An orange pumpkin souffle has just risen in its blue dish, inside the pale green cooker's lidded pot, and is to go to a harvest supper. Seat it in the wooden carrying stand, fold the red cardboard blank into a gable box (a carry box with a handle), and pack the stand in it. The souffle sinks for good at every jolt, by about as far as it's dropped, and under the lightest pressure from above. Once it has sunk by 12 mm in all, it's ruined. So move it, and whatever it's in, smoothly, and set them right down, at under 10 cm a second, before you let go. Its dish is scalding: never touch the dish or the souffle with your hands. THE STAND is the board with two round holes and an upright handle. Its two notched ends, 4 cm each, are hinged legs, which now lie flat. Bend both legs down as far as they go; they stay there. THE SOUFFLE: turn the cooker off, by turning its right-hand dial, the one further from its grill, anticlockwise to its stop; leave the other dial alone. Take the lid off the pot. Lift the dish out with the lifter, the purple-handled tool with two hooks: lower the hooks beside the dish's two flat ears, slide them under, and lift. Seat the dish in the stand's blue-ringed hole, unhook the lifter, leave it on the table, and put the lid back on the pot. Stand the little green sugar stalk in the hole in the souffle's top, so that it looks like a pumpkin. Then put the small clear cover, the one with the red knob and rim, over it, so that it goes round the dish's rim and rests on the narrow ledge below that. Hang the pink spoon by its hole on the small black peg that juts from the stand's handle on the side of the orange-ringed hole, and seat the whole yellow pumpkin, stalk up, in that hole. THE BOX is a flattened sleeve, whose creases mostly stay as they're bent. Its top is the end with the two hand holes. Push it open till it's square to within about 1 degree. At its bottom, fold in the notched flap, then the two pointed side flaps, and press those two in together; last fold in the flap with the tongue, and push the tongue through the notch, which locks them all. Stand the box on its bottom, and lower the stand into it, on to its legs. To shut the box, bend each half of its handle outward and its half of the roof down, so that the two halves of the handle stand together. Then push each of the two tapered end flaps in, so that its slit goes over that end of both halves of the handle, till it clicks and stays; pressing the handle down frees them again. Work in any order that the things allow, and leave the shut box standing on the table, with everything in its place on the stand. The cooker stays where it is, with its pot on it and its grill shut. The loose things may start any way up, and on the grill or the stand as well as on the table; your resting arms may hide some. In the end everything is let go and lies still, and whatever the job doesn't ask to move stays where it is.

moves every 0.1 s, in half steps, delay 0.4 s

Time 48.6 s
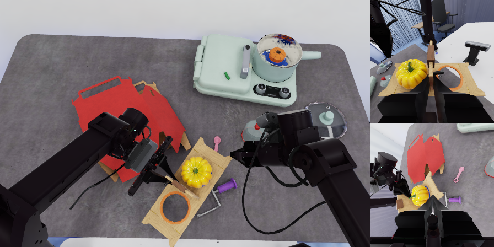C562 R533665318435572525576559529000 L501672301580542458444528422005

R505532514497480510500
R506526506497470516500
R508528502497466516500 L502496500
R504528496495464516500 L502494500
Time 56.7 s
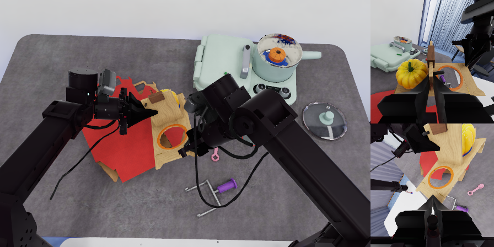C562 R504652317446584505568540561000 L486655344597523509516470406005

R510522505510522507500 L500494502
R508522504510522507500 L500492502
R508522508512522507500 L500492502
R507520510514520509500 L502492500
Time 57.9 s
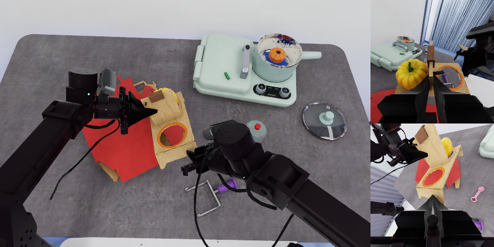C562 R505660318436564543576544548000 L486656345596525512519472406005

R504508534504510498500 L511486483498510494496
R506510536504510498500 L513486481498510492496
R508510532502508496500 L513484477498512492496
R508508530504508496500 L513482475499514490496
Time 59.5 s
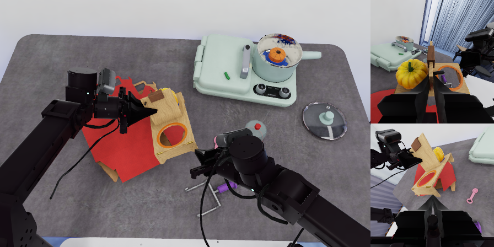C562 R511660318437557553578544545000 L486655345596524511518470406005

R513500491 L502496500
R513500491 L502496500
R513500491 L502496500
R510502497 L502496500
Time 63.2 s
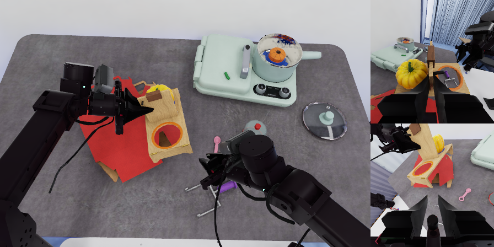C562 R516662315437563546574530561025 L483652344594533512518484403005

R510520509513464475500 L474506495509498522496
R510518509513464475500 L482506495505498516496
R508518508513464475500 L488506497502498508496
R508518508513464475500 L494506498
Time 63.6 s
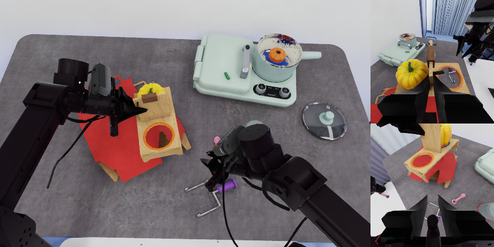C562 R517666317439570538562512578025 L479652343588544515519495402005

R508518508513464475500 L494506498
R510520509513464475500 L494506498
R510520509513466475500 L494506498
R512520509513466473500 L494506498
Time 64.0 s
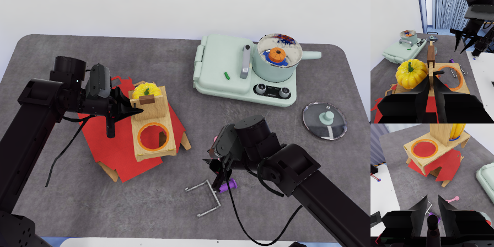C562 R519669319443576531544497590025 L477652343585550517519501402005

R511520511513466473500 L494506500
R511520511513466473500 L496504500
R512522509511466473500
R512520509511466473500
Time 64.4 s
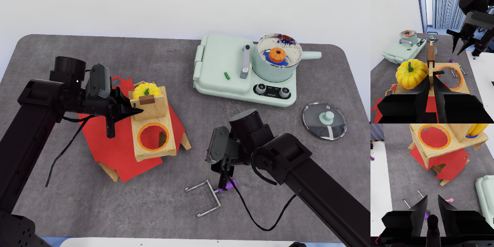C562 R520672321449583525522484596025 L477652343585550517519501402005

R512522509511464473500
R512520509511464473500
R512522509511466473500
R512520509511466475500
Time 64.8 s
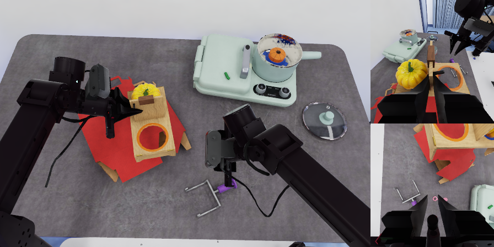C562 R522676323459588523498474597025 L477652343585550517520501402005

R514522509511466473500
R512520509511464473500
R512520509511464473500
R512520509511466473500
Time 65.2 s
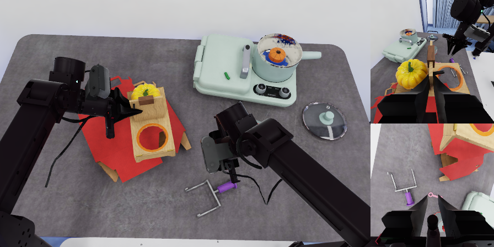C562 R524679325468592522473469591025 L476653343584551517520500402005

R512522509511466473500
R512522509511466473500
R512522509509466472500
R512524509509466472500
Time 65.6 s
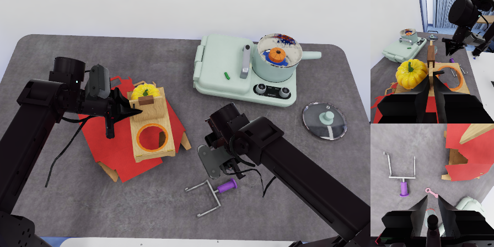C562 R525683327479595524449468580025 L476653343584551517520500402005

R514524509509466472500
R514524509510466470500
R514526509510464470500
R512526509510464470500
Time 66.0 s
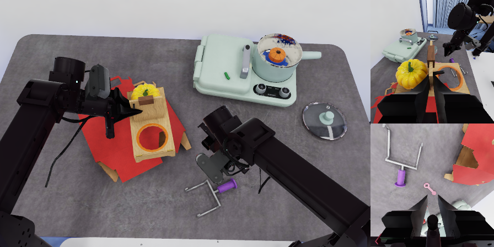C562 R527686330488595529428472564025 L476653343584551517520500402005

R512524509509466472500
R510516505507478480500
R510514503505482482500
R510516505505480482500
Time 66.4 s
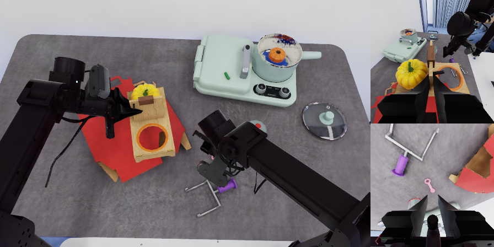C562 R528689332497594535412481544025 L476653343584551517520500402005

R510518505505478480500
R510518505505478480500
R510518505507476478500
R510514503503484484500
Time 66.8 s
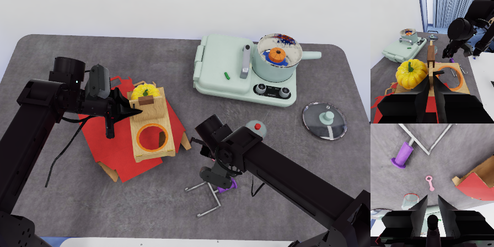C562 R529692333502592540405489530025 L476653343584551517520500402005

R508510500501492490500
R506506498498498494500
R506508496498498494500
R506508494
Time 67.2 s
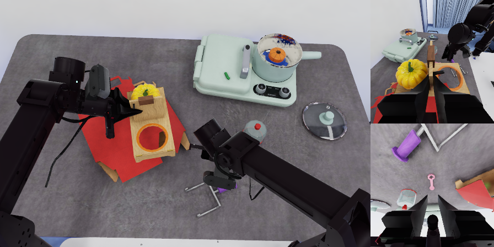C562 R530694335505589545401497516025 L476653343584551517520500402005

R506506494
R508506496
R508506496
R506506496
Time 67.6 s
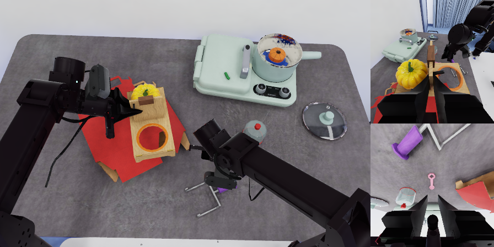C562 R530694335505589546401498514025 L476653343584551517520500402005

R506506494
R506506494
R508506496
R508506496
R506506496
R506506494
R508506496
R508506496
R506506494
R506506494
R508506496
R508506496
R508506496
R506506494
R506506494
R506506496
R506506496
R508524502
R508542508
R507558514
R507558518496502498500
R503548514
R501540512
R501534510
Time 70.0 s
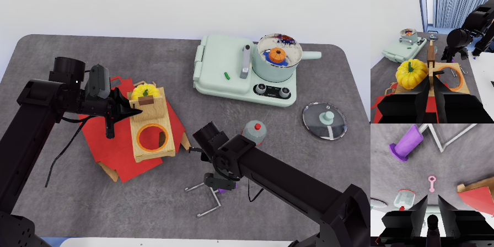C562 R530699336506589546401500513025 L476653343584551517520500402005

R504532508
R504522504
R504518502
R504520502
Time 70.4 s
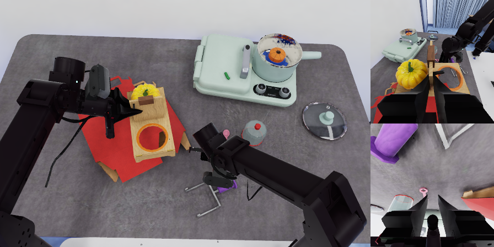C562 R531707339507589545401501514025 L476653343584551517520500402005

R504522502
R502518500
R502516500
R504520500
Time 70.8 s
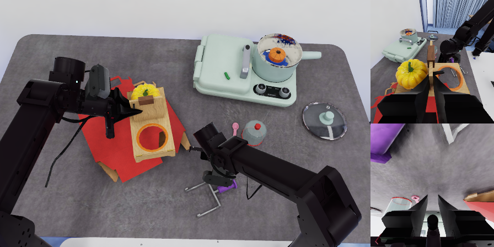C562 R531710341507589546401500514025 L476653343584551517520500402005

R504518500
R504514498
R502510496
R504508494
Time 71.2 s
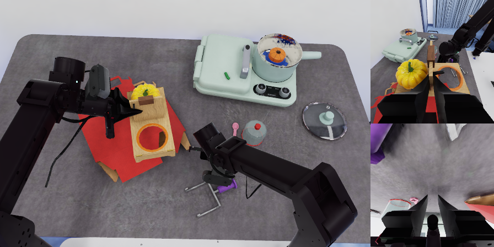C562 R531712342507589546401500514025 L476653343584551517520500402005

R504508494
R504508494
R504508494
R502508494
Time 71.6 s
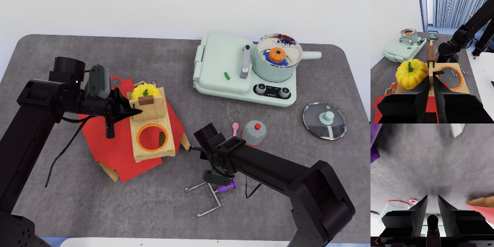C562 R531713343507589546401500514025 L476653343584551517520500402005

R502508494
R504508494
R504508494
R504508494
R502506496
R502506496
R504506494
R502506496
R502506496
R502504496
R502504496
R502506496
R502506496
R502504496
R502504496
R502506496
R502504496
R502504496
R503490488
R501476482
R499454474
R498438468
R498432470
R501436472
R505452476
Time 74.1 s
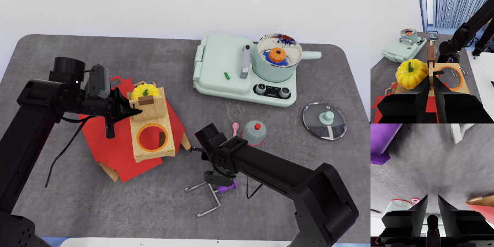C562 R532711341507589545401501514025 L476653343584551517520500402005

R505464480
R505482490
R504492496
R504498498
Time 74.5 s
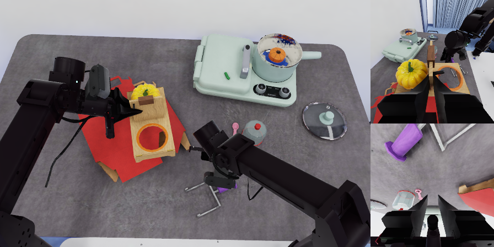C562 R531699336506589545401500513025 L476653343584551517520500402005

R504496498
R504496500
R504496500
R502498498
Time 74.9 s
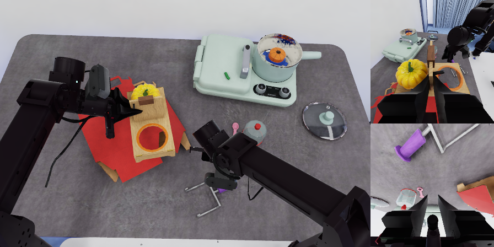C562 R531696334507590544401501513025 L476653343584551517520500402005

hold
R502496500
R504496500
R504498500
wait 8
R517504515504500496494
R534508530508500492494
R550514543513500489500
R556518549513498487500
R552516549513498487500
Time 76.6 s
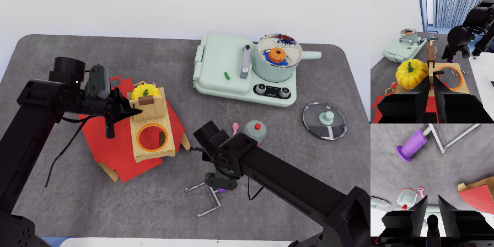C562 R531695335508589544401501514024 L476653343584551517520500402005

R542532548511498489500
R532546546507496490500
R526548539504496492500
R515530525504498496500
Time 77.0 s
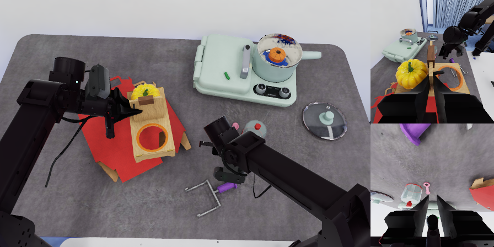C562 R540697342514585550401506516020 L476653343584551517520500402005

R507528518
R505530518
R507534516
R503526512
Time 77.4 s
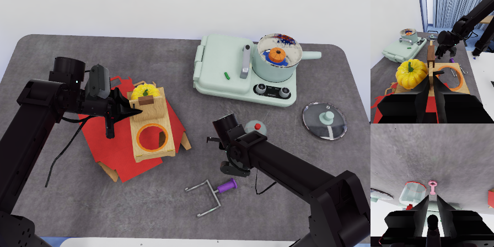C562 R547704350517582554402511516020 L476653343584551517520500402005

R502522508
R502522508
R502522508
R502518504
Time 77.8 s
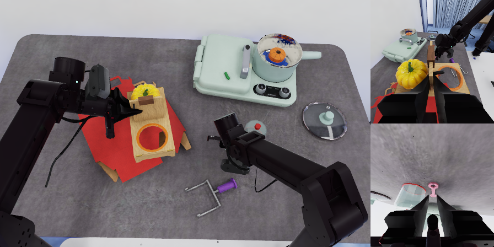C562 R548709353518582555402511516020 L476653343584551517520500402005

R502516504
R502518506
R502518504
R500512502
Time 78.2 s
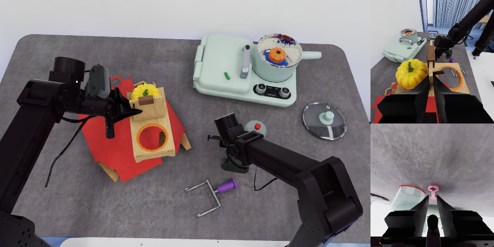C562 R548711355518582555402511516020 L476653343584551517520500402005

R498508500
R498508500
R498508500
R498508500
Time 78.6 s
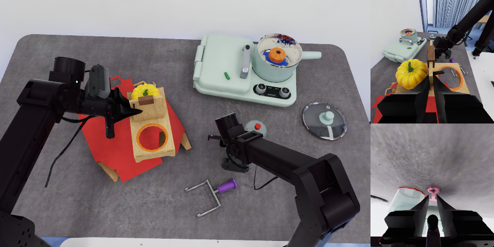C562 R549713356518582555402511516020 L476653343584551517520500402005

R500508500
R498506500
R500504500
R500504498
R500506498
R500506498
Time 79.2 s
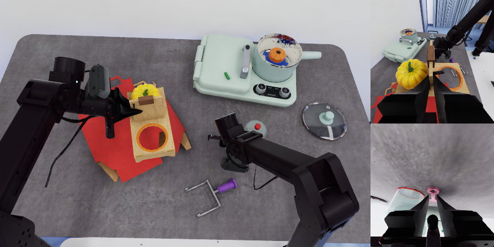C562 R549714356518582555402511516020 L476653343584551517520500402005

R500504498
R500504498
R500506498
R500506498
R500504498
R500504498
R500506498
R500506498
R500506498
R500506498
R500506498
R500504498
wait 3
R502502498500500500480
R502502498500500500480
R500500500500500498492
R500500498500500498492
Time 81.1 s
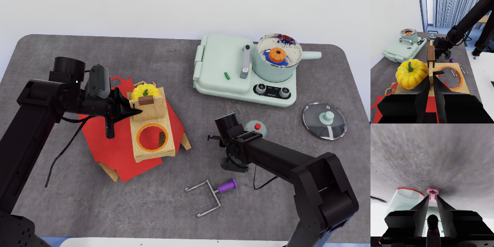C562 R548714356518582555402511515020 L476653343584551517520500402005

R502500498498500498492
hold
hold
hold
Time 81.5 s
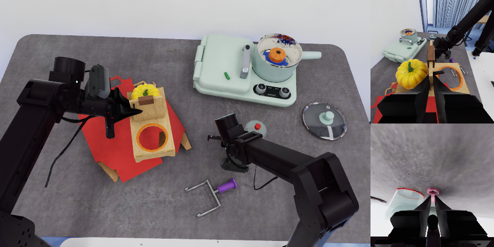C562 R548714356517582555402511515009 L476653343584551517520500402005

hold
R498480492
R497458484
R499432484502504504492
R499418490502510508492
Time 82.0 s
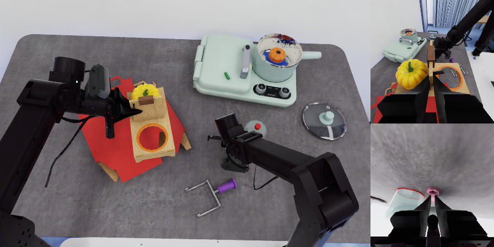C562 R548714356518582555402511515009 L476653343584551517520500402005

R500432492500510508492
R510438501497518516492
R517436511497526524492
R513454511499520518492
